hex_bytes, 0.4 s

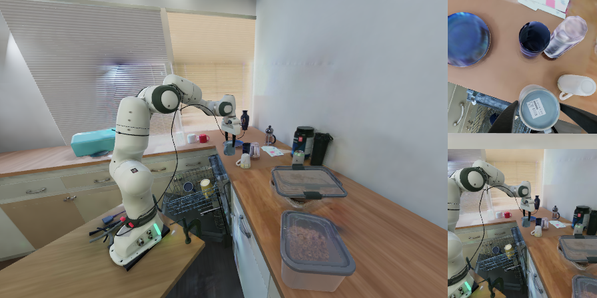R 33 358 982, 0 100 0, 50 0 -86, 79. Camera 489, -1 37 93, 100 4 0

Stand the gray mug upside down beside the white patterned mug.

84C81E80980C7EC818882
